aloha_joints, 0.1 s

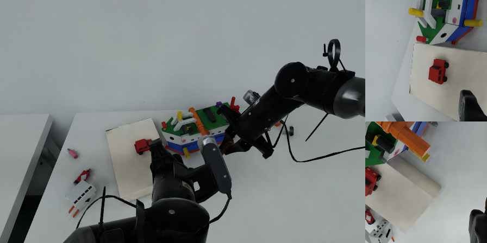R joints 23 108 -83 27 57 47, 359 -59 151, 7 45 -89, -59 -70 -40, 11. L joints -66 90 -57 61 59 -31, 277 66 205, 80 7 -60, -55 -32 -77, 18. Camera 37 36 585, 68 1 -73, -1 -100 -3
[-1.151, 1.571, -0.995, 1.065, 1.030, -0.536, 0.18, 0.404, 1.888, -1.445, 0.465, 0.997, 0.824, 0.11]

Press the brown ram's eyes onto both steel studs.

[-1.081, 1.441, -0.870, 1.000, 0.961, -0.664, 0.18, 0.454, 1.884, -1.454, 0.317, 0.975, 0.765, 0.00]
